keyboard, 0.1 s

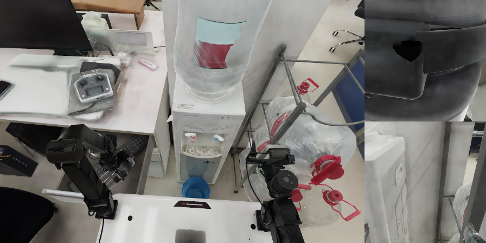R 317 672 349, 6 5 100, 100 0 -6, 88. L -322 911 310, -9 99 -13, 73 -3 -68, 69. Camera 838, 0 83 56, 100 0 0

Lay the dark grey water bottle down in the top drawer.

L> d1 f7 x13
